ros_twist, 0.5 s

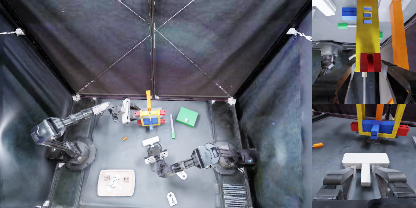R 59 0 32, 84 32 -44, 35 -94 0, 33. L 217 76 198, 7 -77 -64, 100 9 0, 42. Camera -241 -32 1236, 45 1 -89, 2 -100 0

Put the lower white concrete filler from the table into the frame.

right_twist: {linear: {x: 0.000, y: 0.000, z: 0.003}, angular: {x: 0.00, y: 0.00, z: -0.01}}
right_gripper: {position: 0.000}
left_twist: {linear: {x: 0.000, y: 0.000, z: 0.000}, angular: {x: 0.00, y: 0.00, z: 0.00}}
left_gripper: {position: 0.000}
